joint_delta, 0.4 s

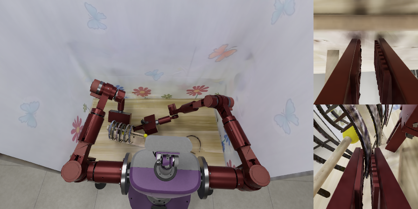R joints 2 105 113 66 -106 -57 56, 329 201 107, -26 94 -21, 85 12 -51, 4. L joints 165 -103 -67 -70 -18 -79 -158, 327 334 30, -72 10 -69, -15 -99 1, 9. Camera -93 37 1231, 49 1 -87, 5 -100 1

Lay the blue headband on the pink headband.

R531487503514493490519496 L501499500499499507501499
